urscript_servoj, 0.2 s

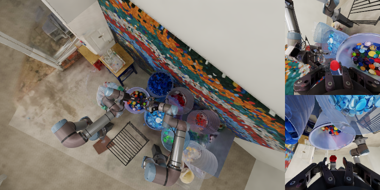R joints 99 -76 90 -102 -30 -91, 514 67 358, -16 86 -49, -98 -18 1, 61. L joints 67 -88 112 -152 -133 -49, 511 121 349, 16 -80 -58, -12 57 -82, 34. Camera 476 56 1569, 8 4 -100, 43 -90 0
servoj([1.7336, -1.3199, 1.5672, -1.7793, -0.5249, -1.5943]) # right
rq_move(77) # right
servoj([1.1713, -1.5290, 1.9546, -2.6511, -2.3132, -0.8496]) # left
rq_move(157) # left

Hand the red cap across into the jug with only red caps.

servoj([1.7418, -1.3057, 1.5583, -1.7840, -0.5172, -1.5940]) # right
rq_move(78) # right
servoj([1.1716, -1.5301, 1.9539, -2.6513, -2.3137, -0.8496]) # left
rq_move(254) # left
